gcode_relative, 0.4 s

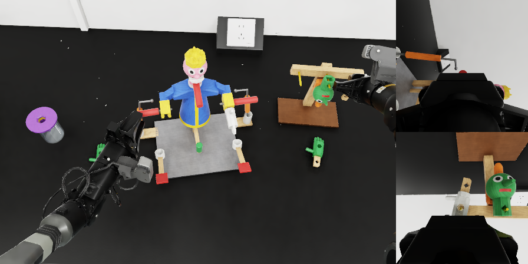R 610 -404 200, 75 -14 -64, 16 99 -3, 40. L 530 113 172, 90 -43 -1, 2 0 100, 29. Camera 135 -4 824, 49 -2 -87, -3 -100 1

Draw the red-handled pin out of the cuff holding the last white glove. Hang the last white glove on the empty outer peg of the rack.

T1 G91 G1 X-20.1 Y-5.5 Z29.4 A-8.0 B-1.9 C2.2 S29.8
T2 G91 G1 X-29.1 Y-29.9 Z5.6 A1.9 B-2.1 C-4.9 S50.2
